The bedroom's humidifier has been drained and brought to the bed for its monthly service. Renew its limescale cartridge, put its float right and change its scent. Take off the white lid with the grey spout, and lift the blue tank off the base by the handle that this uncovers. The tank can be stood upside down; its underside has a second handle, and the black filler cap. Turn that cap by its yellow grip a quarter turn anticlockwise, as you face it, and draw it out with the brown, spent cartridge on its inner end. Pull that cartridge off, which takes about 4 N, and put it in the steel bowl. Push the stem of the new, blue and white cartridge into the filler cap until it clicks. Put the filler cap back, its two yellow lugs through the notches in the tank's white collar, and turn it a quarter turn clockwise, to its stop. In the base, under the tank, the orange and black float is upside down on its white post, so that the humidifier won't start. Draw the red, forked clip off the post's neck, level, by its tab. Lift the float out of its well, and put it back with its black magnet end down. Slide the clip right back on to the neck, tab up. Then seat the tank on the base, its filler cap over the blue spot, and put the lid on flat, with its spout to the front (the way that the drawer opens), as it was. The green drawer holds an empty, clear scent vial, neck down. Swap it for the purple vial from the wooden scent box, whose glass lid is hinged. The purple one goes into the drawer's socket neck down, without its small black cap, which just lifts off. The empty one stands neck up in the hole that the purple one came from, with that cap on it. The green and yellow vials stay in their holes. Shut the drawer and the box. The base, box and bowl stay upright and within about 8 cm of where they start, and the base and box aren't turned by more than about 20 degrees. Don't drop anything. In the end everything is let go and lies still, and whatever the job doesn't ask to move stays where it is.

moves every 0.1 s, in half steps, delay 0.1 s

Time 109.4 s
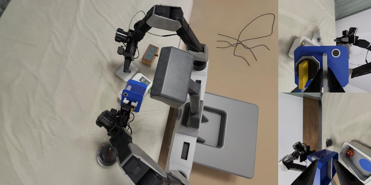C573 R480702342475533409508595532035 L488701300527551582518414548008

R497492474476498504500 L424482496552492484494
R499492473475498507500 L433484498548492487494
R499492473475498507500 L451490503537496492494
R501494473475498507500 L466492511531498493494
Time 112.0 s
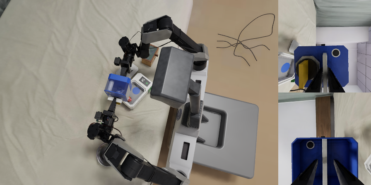C573 R475699327475501403502600500035 L469696303525500597499400500008

R495500483
R498500492500500500481
R498500499500500500481
R498500501500502500489
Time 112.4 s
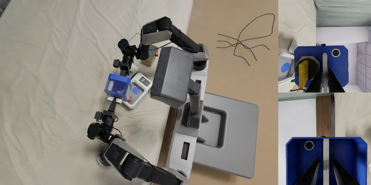C573 R474699323475500403501600500023 L469696303525500597499400500008

hold
hold
hold
R500502500500500500484
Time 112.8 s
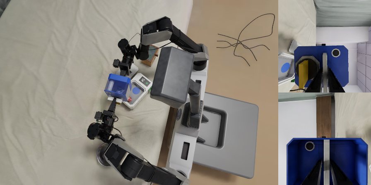C573 R474698323475500403501600500017 L469696303525500597499400500008

R500502500500500500484
R500500500500500500491
R500500500500500500491
R500500500500500500491
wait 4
L500500500500500500524
L500500500500500500524
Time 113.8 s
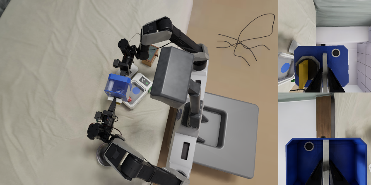C573 R474699323475500403501600500010 L469696303525500597500400500010

L500502500498500499517
R500492500 L500504500
R500492500
R500492500
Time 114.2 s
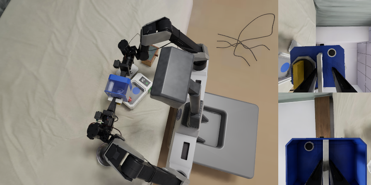C573 R474700323474501403503600500010 L469695303526500597500400500030

R500494500
R500496500
hold
R503496512 L495502481
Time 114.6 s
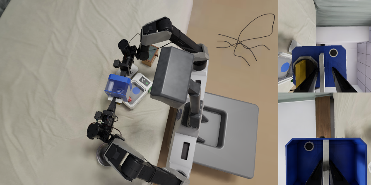C573 R474699323474501403502600500010 L469695303526500597500400500030

R507494525 L489502461
R508496529506502500491 L487502452
R504500528512506497491 L488504449499496502500
R506500513520508488491 L505506465494496508500
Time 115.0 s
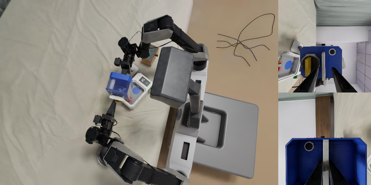C573 R476699326475503403502600503010 L468696298526500596499400500030

R505496503527508486491 L521508480489496513500
R512494497538510481491 L549508489477496523500
R516492491546510479491 L575512492467496532500
R520492490549510476491 L601510491461496540500
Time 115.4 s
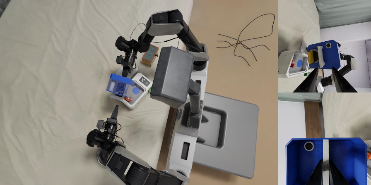C573 R477702328469530410516595526010 L474701293521516596513402513030

R520490488551510476491 L614512492457496547500
R520492488551510474491 L623514493456496550500
R521494484549510474491 L623508495458498551500
R521500484549510474491 L625510495459500548500
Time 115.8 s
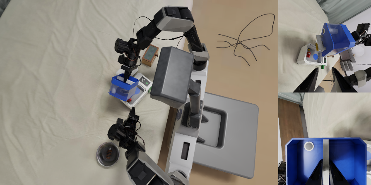C573 R481703328471567431537574556010 L492707291503553585541422547030

R522504483550510472491 L626512497460502544500
R522506483550510472491 L612514498468504536500
R522508482550508472491 L600516502473508528500
R522512483550508472491 L569512504480506518500
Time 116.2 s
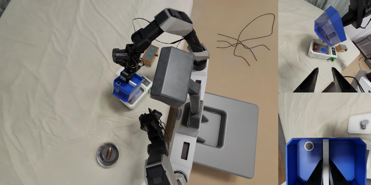C573 R484703327480591463555541573010 L511710289481572567558453567030

R521516484552508471491 L550510507488506509500
R519540486543506476491 L522504506495502505500
R517564485535504478491 L509504504
R513582494522502483491 L502502501
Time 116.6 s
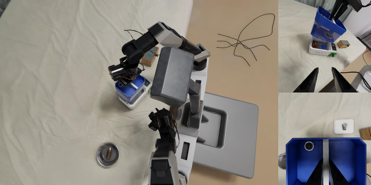C573 R487706325493600493565510575010 L518711290477575562563463568030

R506590498512498491491
R505568503
R508544508503498495491
R504520507
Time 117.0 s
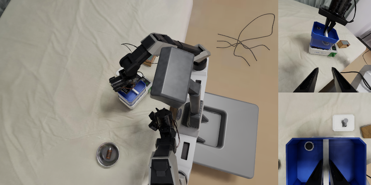C573 R488719323498600499565502576010 L519711290477575562563463568030

R503508510
R503502510
R503502510
R504502507
R504502507
R504502505
R501502504
hold
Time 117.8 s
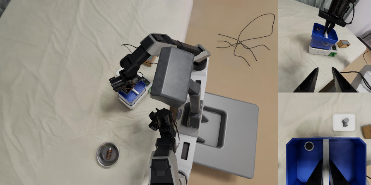C573 R488721324499600499565502576010 L519712290477575562563463569030

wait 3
R501504502
R503506503502500501491
R504510505
R503512503
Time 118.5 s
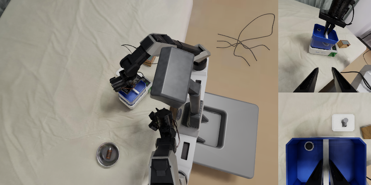C573 R489722324499600501565500576010 L519712290477575562563463569030

R500510500
R500510500
R499512498
R501510498498500499491
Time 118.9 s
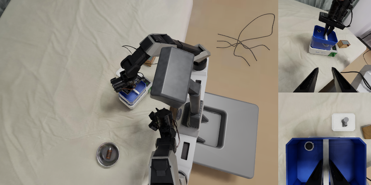C573 R489724325499600501565500576010 L519712290477575562563463569030

R502512499
R500512500
R500510500
R502506499
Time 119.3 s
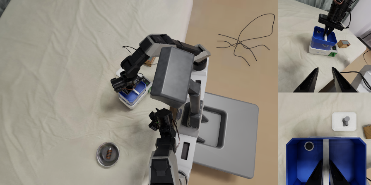C573 R489725325499600500565500576010 L519712290477575562563463569030

R499506498
R499504498
R499504498
R500506500
R500504500
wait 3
R499502498500500500523
R499502498500502500523
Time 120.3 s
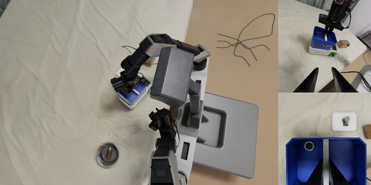C573 R489726325499600500565501576012 L519712290477575562563463569030

R502500501502500499518
R504500501
hold
hold
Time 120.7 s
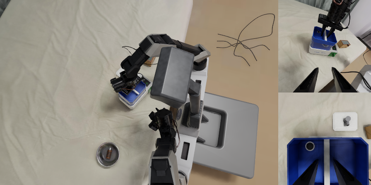C573 R488726324498600500565501576032 L519712290477575562563463569030

hold
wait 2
R500478500
R500454500
R494436510
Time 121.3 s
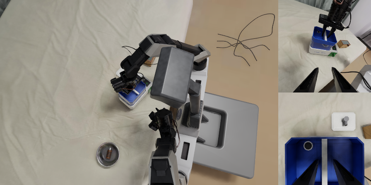C573 R489724325500600501565499576032 L519712290477575562563463569030

R489428522
R482450555497500503518
R475474582497500503518
R470492616501504502510
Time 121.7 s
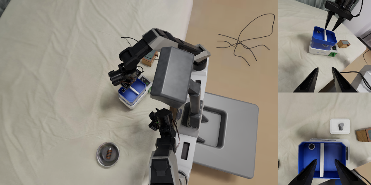C573 R488714331499600500563500578044 L519712290477575562563463569030

R466496632
R462504641501506502500
R460512642501506502500
R469552621500506500500
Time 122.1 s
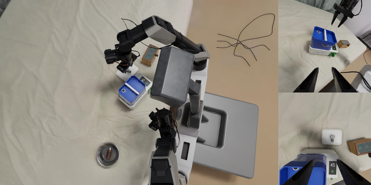C573 R483714351500600500562500578049 L519712290477575562563463569030

R479592599499506498500
R497624557501504496500
R503632526
R507612504
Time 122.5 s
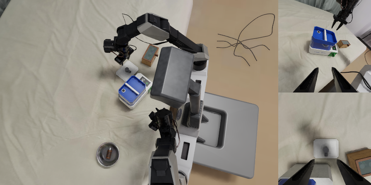C573 R477731370498600501565501576049 L519712290477575562563463569030

R507592502
R505562503
R503540503
R501518502
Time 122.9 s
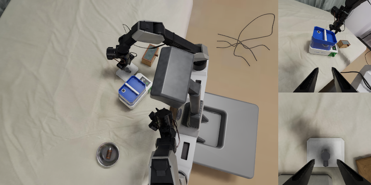C573 R478747370500600501565500576049 L519712290477575562563463569030

R499506502
hold
hold
R501514502
R501528502
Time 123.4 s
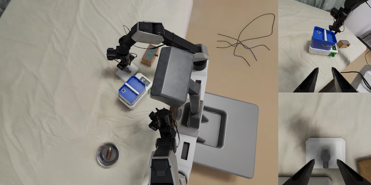C573 R478748370499600501565500576049 L519712290477575562563463569030

R502540501
R504546501
R502536501
R502526501
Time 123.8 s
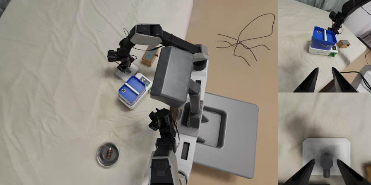C573 R477754370499600501565501576049 L519712290477575562563463569030

R501512502499500498483
R501504502500500500483
R501502502500500500490
hold
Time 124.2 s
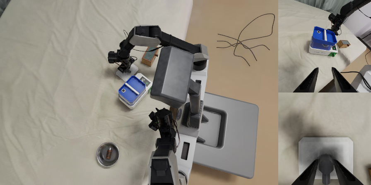C573 R478757370500600500565500576033 L519712290477575562563463569030

hold
hold
R498500501500500500482
R498500501500500500482
R500500500500500500490
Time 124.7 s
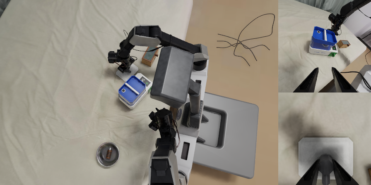C573 R478757370500600501565500576026 L519712290477575562563463569030

R500500500500500500490
R500500500500500500490
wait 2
R498478499
R495458497501500502490
R493416496
R489382497
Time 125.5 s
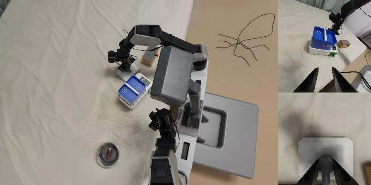C573 R479754371502600500565498576026 L519712290477575562563463569030

R486358495500500508490
R489350497500500508490
R492348494
R493350491
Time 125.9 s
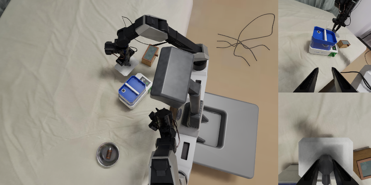C573 R479729371501600500565499576026 L519712290477575562563463569030

R501380458
R510408429
R523452388
R528480366
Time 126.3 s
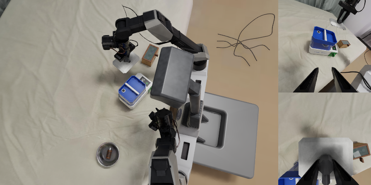C573 R480709363499600501566500575026 L519712290477575562563463569030

R533494356
R536496359499494498490
R531498379
R526500398
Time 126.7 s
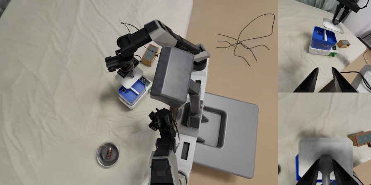C573 R486707338500600501567500575026 L519712290477575562563463569030

R518516429
R513528449
R506528476
R504522491498500501490
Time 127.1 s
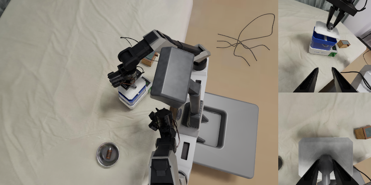C573 R489711326500600501565499576026 L519712290477575562563463569030

R501510498
hold
R498492501
R498494501
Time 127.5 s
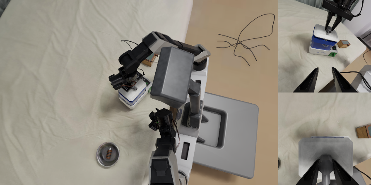C573 R489714325501600501565499576026 L519712290477575562563463569030

R498494501
R498496501
hold
hold
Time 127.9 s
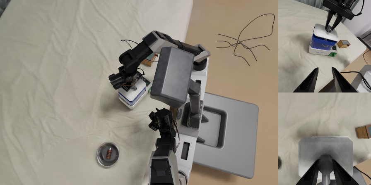C573 R489713325500600500565500576026 L519712290477575562563463569030

hold
R499504498501498502490
R498510494502498501490
R500512494
R501516498
R500516500
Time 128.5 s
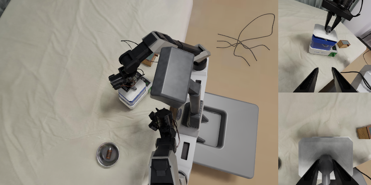C573 R488714325499600501565500576026 L519712290477575562563463569030

R501514502
R500514500
R501516502
R501512502
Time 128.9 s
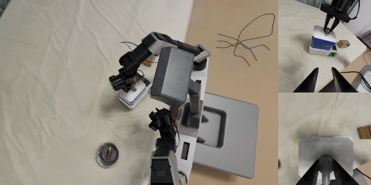C573 R488716324499600500565500576026 L519712290477575562563463569030

R501506502
R500506500
R500506500
R501506502
R501506502
R500504500
R501504502
R500504500
R500504500
R500504500502500499523
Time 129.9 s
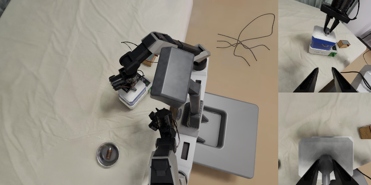C573 R488717325499600500565501576026 L519712290477575562563463569030

R501504502502500499523
R502500499500500500516
R499496498
R499496498
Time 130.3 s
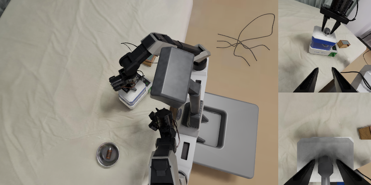C573 R488718325499600502565499576047 L519712290477575562563463569030

R501496498
R502496499
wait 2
R501480498
R502460493498500501500
R501448496
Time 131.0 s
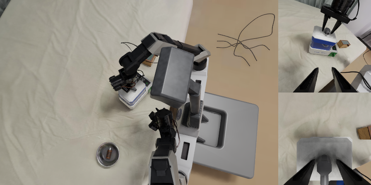C573 R489716325500600502565499576047 L519712290477575562563463569030

R502446499
R510464514
R517482524496500501500
R543494552
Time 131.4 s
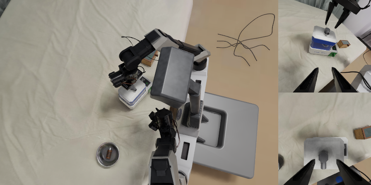C573 R490708326499600501564500577047 L519712290477575562563463569030

R558494575
R575496600500494506500
R578500609497486513500
R578514618494468524460
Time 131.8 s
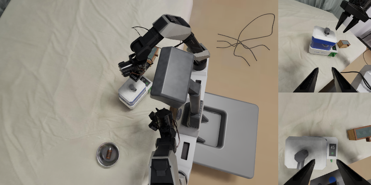C573 R501710340498600500560502580047 L519712290477575562563463569030

R572524619493452535460
R565534617491442542467
R560542614492436546487
R556548613492438546500
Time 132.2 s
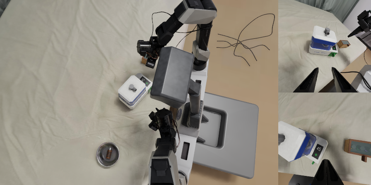C573 R514716359477596487518517597000 L519712290477575562563463569030

R553552612493440543500
R552556614493442541500
R554560620493438541500
R559566623491436542500
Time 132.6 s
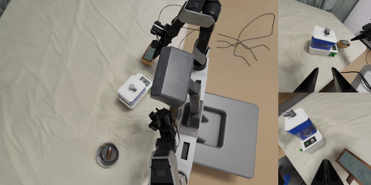C573 R521723374461586468469520593000 L519712290477575562563463569030

R561568624486434541500
R558570615484436540500
R556572607481436538500
R541576567481450530500
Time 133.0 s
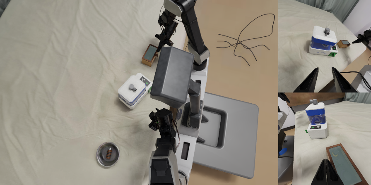C573 R531733393462574444421506562000 L519712290477575562563463569030

R523578531483464521500
R507558496487486506500
R496534478493498498500
R494514485
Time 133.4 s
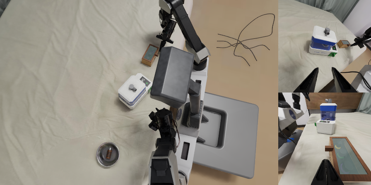C573 R534745399466565432410500544000 L519712290477575562563463569030

R497504490
hold
hold
R494508487
R489514474
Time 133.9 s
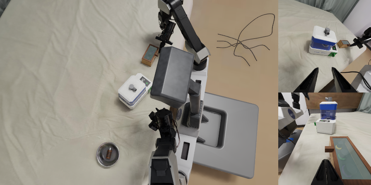C573 R534746398466565431410500544000 L519712290477575562563463569030

R486524462
R485532459
R487522468
R492506477
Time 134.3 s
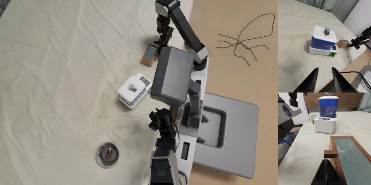C573 R531750393466565432411500545000 L519712290477575562563463569030

R495488495501498502500
R497474503
R488450509
R479432514
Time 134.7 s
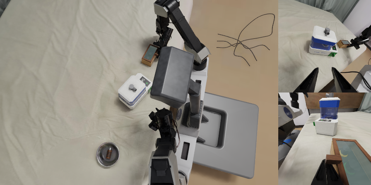C573 R530748390467564430410501543000 L519712290477575562563463569030

R462426521
R449430524
R438446530
R431460529501500502500
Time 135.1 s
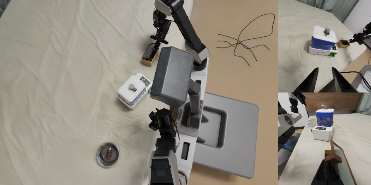C573 R523736394467564431410501544000 L519712290477575562563463569030

R433480529
R439492527
R457502518
R470506512
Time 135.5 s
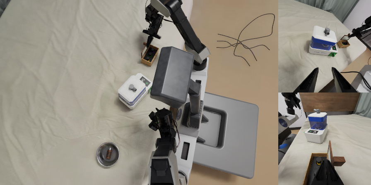C573 R511731399466564432410499544000 L519712290477575562563463569030

R485504504
R494502502
hold
hold
